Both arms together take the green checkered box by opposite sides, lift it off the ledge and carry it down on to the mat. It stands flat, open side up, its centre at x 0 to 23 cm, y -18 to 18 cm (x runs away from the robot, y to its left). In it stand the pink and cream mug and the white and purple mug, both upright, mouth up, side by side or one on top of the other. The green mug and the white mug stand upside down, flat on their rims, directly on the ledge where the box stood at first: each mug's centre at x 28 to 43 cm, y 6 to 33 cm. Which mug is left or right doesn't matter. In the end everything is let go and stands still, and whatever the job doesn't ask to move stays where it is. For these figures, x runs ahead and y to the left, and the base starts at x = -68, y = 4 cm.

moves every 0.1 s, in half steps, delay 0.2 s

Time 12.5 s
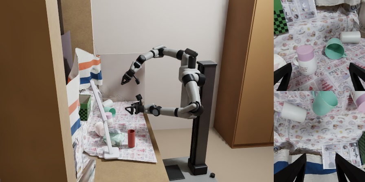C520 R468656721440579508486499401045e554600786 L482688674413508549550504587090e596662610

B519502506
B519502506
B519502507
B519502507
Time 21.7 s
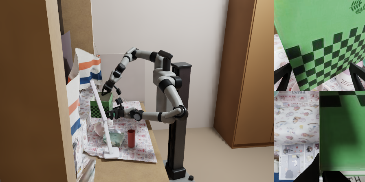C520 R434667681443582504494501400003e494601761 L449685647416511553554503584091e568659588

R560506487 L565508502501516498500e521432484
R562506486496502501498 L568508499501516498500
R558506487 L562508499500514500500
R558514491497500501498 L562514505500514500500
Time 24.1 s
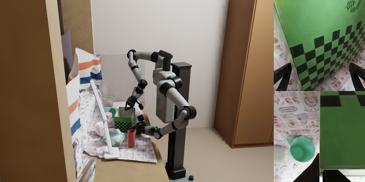C520 R476704694448585510484502401003e491604754 L490722658430513570570500571091e579661591

R497498484497496503498 L502506484
R496498486497496503536e497514509 L502504484
R496498488497496501536e499514515 L500506483
R506484494498498499527 L509490476
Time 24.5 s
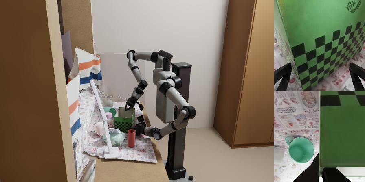C520 R476705693446584509485501401007e491605753 L490722657431512571572500570091e578660590

R516468503500500500507 L517474466
R516460502 L522470461
R511462506 L517474464
R506480506 L509488474
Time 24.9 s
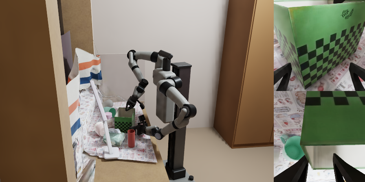C520 R478700690446584504488498401038e492604755 L493719655432512572573499569091e579657589

R499494508 L500498481
R497500508 L496502486
R497500508 L496502486
R497500508 L498502489
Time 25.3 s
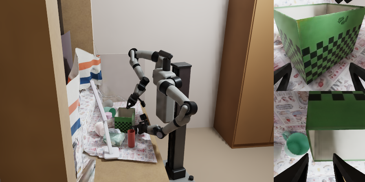C520 R480697690446584505488498401038e494602757 L495716653432512572573500569091e580652588

R497500508 L498502489
R497500503 L498502489
L499502491
L498500495
hold
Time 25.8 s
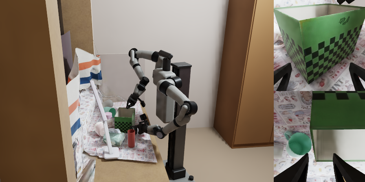C520 R480697691446584506487499401038e494602757 L495716652431512572572500569091e580651587

hold
R483498517494510500540 L491480497493510495492
R466496535487520500540 L481458493487518493492
R458498547482528498539 L473434492485526495500
R458500553482530496519 L472432494484526492500
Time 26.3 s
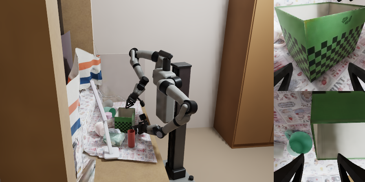C520 R477696693446584506484496401061e496602760 L494714651433515573574500567085e579648587

R466502543486524497508 L479450494486520493500
R466502543486524497500 L474446495485522495500
R464502547482528496500 L473444497484526490500
R467502544488524498500 L475448498487520495500
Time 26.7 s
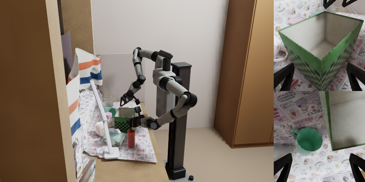C520 R469695701448585505467486407089e504602769 L489702650447526581584502555082e577635585

R467504545486526497500 L469450504480520495500
R462502548480530495500 L466458511475524487500
R450500563478536496500 L451450519472524490500
R454504564478536496500 L445452529471522492500
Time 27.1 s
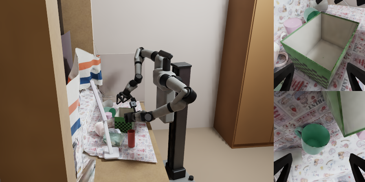C520 R462695708450587504452476416089e510603775 L484695648461540583591501542082e575629584

R455504560480536497500 L450474539470520489500e434510502
R455504560481536495500 L445482542467518492500e419510507
R456504557481536495500 L439490540463514495500
R458504557481536495500e506492500 L440496544463512495500
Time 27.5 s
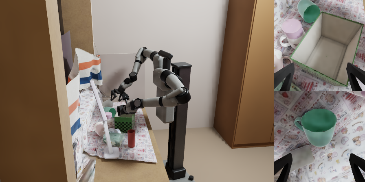C520 R452694720453588503433466434089e516603779 L474688653476560577596500530082e565630584

R461508554481536495500e501494498 L446506551465512492500
R455500550481536500500 L446512551465510492500
R454496539483534500500 L446510549466510494500
R465510549485538495500 L451510548468508495500
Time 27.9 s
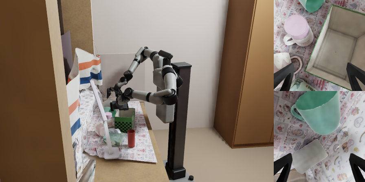C520 R441694731455589501417459461089e517602780 L461690661486581557597501523082e545633590

R467512550487540495500 L457510542472506494500
R467508544487538495500 L462508540474506495500
R475512535489536494500 L468510531476506496500
R477512528491534495500 L470506530480506497500
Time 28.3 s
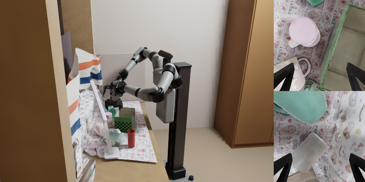C520 R435694740458591503410459485089e515603780 L454692667491590542598501519082e529632598

R482516519492534493500 L474506525482504496500
R485518518494534494500 L477506522484502496500
R489520513496536492500 L480506520486502497500
R495522509497538490500 L483506517486504497500
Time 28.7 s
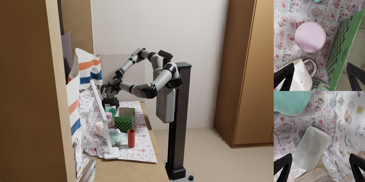C520 R430696746463593507408462511089e511605779 L448694671494595531599500517082e519630606

R497522503498536489500 L486506514488502498500
R499522502500534489500 L489504513490502499500
R501516498500520494500 L493502508494502500500
R501514496499516496500 L494504506494500500500
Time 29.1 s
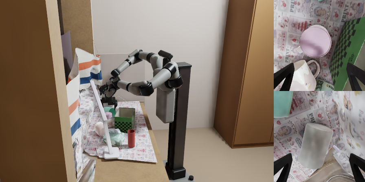C520 R428698749471595514412468536089e504608777 L445695674496597523599500515082e514628613

R502514501500520494500 L492504504492500499500
R500512500500516494500 L496504505494500498500
R503514497500516494500 L495502507494502498500
R502514501500520494500 L492502504494500498500
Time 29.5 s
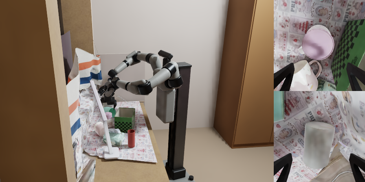C520 R428700750476596517417471547089e500611775 L444696675497598520599500515082e512627616

R500514500499518496500 L492502506494500500500
R503514499500514494500 L494502506494502500500
R504510499499508496500 L499504504
R501506496
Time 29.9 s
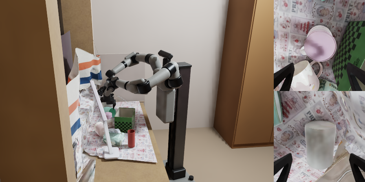C520 R428702750481596519422473557089e497613773 L442696676498598518599500514082e511627618

R503504497
R503502497
R503502497
R501502496
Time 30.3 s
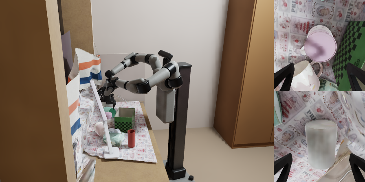C520 R428702750483597519423474559089e496614773 L442696676498599517599500514082e510627619

hold
hold
hold
hold
hold
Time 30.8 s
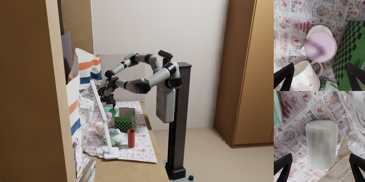C520 R428702750483597519423475559089e496614773 L442696677498599516599500514082e510627619

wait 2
R496528511497500501500 L499520510500498500500
R491556520494500500500 L498540518
R492572527492500499500 L500550523
R495570526494500498500 L501552520502498501500
R494560517 L497544514
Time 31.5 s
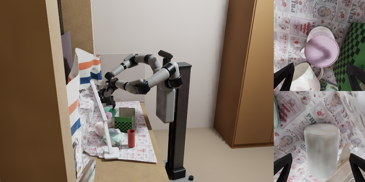C520 R426709752482597516424476560089e495617773 L442700678498599515599500515082e509629621

R493554513 L500544511
R490548503 L501540509
R490546503 L499538510
R495528502 L499522510
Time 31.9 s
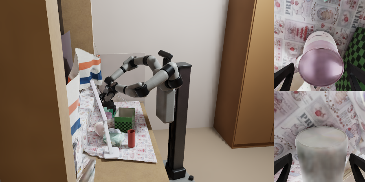C520 R425721755483598514424478561089e493622772 L442709680498599515599500516082e508635623

R498510499 L499508508
R496498499499498502460 L500500506502502501460
R496496501499498502460 L498500506502502501460
R496496501499498502460 L498500506502502501460
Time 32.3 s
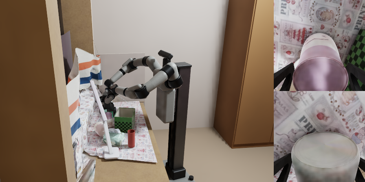C520 R425726755484598514424479561083e492626772 L442713681498599515599499517076e507638624

R497498503499500502460 L499498504502502501460
R500498500500500500460 L499498502500500500460
L500498500500500500460
R503476499 L501478496
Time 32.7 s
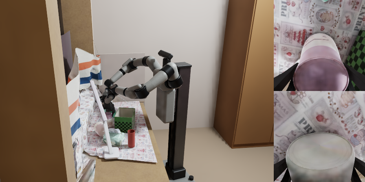C520 R424726755483598514423478561078e492626772 L442713681498599516599500516066e507637624

R505454498 L501458492
R511436493 L502444482
R516432491 L502442471
R515462495 L502464475
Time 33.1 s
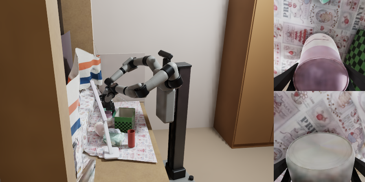C520 R425720754483598514423478560078e493623772 L442709681497599516599500514066e508635623

R506486502 L502486488
R505500504 L504496499
R506502506 L506498500
R506502506 L506496500
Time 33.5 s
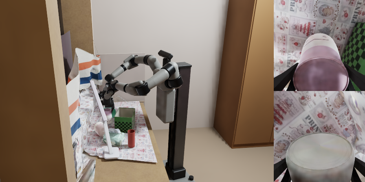C520 R426714752482598513423478560078e495619773 L441703677496599515599501515066e509631621

R506502506 L506496500
R505502504
hold
hold
hold
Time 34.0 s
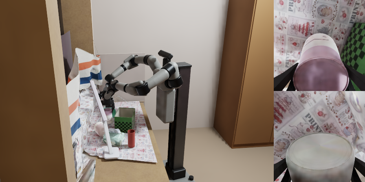C520 R426714753483598514423478560078e495619774 L442703677497599515599500515066e509631620

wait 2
R498482476492498506490 L501494496506500506490
R496462452483496511490 L503490491515502512490
R492464457486494510490 L500494487512500508490
R488462457486494510490 L502500484510500508490
R489458447481494512490 L501492492513502511490
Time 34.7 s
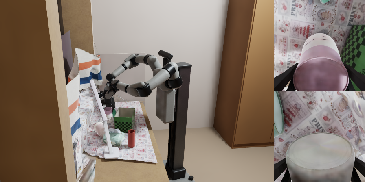C520 R427711748480598508423480561078e497617775 L442701677494598521599503515066e512632616

R488446432476494515490 L503488491516504514490
R486458457485496512490 L500496487512500508490
R485460459487496512490 L502496488512500508490
R487456447481496512490 L500490494515504512490
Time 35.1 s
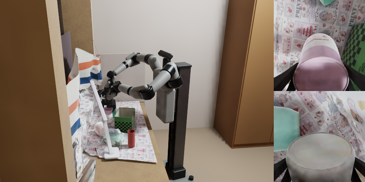C520 R427704739474597495422482560078e499614776 L443699675488595529599508515066e517634609

R486444431476494515490 L503488491518504515490
R486456457485496512490 L502496488512500508490
R490460458485496512490 L504496489510500508490
R488454445480494514490 L500488494515502512490
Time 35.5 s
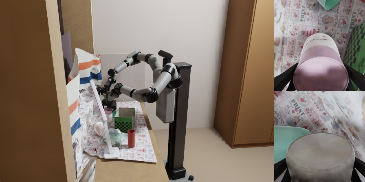C520 R425697730468593484422484560078e501611777 L444698673481590539598514515066e522637603

R486444431477492517490 L502486490518502515490
R488458455485496512490 L502496488512500508490
R488464455485496512490 L505496491512502508490
R484458443480496514490 L502486494516504514490
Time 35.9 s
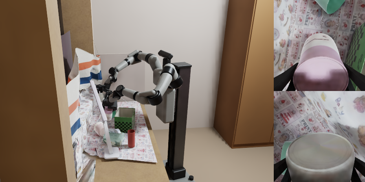C520 R424690720462588472421486560078e503610777 L444695671476585547597519516066e528639599

R485450429478494515490 L502486488518502515490
R484452426477494517490 L506492483519500513490
R483454424475494517490 L507490486518502515490
R483460422476492515490 L507488487518504515490
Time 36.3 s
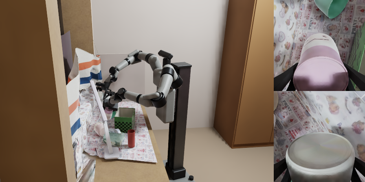C520 R422683709455579459422486560078e503610777 L445693669469576557595526517066e535641594

R483466422476492515490 L508488484518502515490
R482470419475494517490 L511488483518502515490
R485474422476494515490 L512490485516502514490
R483476422476494515490 L511490483515504516490
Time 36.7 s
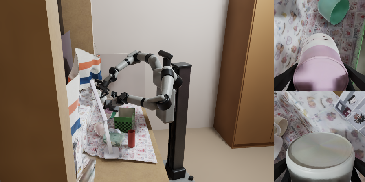C520 R418676698449568448421487560078e501611776 L446690666464566566593533518066e541643591

R477476422473496516490 L513486481517504519490
R478480426476496515490 L514490479515502516490
R474486429478496515490 L516492478515504516490
R471488426477496517490 L516488478517504519490
